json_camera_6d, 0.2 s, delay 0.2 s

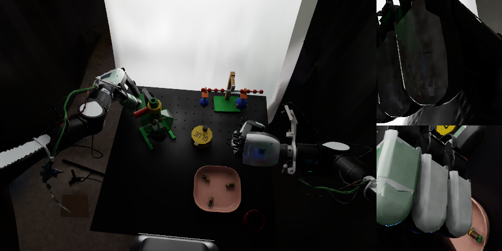R 164 24 748, -23 1 97, 97 -1 23, 30, tips 38 100 70, 40 45 75, 24 75 5, 40 72 -8, 55 71 -20. L -157 -84 813, 74 14 66, -27 -83 49, 15, tips 19 -91 79, 18 -50 80, 14 -73 18, 31 -74 7, 48 -74 -3. Camera 740, 1 -51 -86
{"right": {"position": [0.164, 0.024, 0.748], "rotation": [-0.013, -1.000, 0.012, 0.973, -0.010, 0.232], "gripper": 0.030, "thumb": [0.038, 0.100, 0.070], "index": [0.040, 0.045, 0.075], "middle": [0.024, 0.075, 0.005], "ring": [0.040, 0.072, -0.008], "little": [0.055, 0.071, -0.020]}, "left": {"position": [-0.157, -0.084, 0.813], "rotation": [-0.616, 0.538, 0.575, -0.273, -0.831, 0.485], "gripper": 0.015, "thumb": [0.019, -0.091, 0.079], "index": [0.018, -0.050, 0.080], "middle": [0.014, -0.073, 0.018], "ring": [0.031, -0.074, 0.007], "little": [0.048, -0.074, -0.003]}}

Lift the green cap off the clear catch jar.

{"right": {"position": [0.142, -0.003, 0.723], "rotation": [0.086, -0.994, 0.065, 0.927, 0.104, 0.361], "gripper": 0.036, "thumb": [0.038, 0.099, 0.070], "index": [0.040, 0.045, 0.075], "middle": [0.024, 0.075, 0.005], "ring": [0.040, 0.072, -0.008], "little": [0.055, 0.071, -0.020]}, "left": {"position": [-0.184, -0.042, 0.790], "rotation": [-0.618, 0.541, 0.571, -0.284, -0.830, 0.479], "gripper": 0.000, "thumb": [0.019, -0.092, 0.079], "index": [0.018, -0.050, 0.080], "middle": [0.014, -0.073, 0.018], "ring": [0.031, -0.074, 0.007], "little": [0.048, -0.074, -0.003]}}
